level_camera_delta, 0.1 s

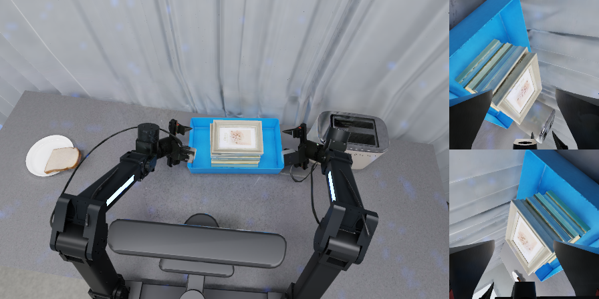R 231 802 430, -58 55 60, 19 81 -56, 72. L -119 803 439, 58 55 60, 20 -81 55, 73. Camera 1000, 1 90 44, 100 -2 0

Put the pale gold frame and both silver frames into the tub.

done
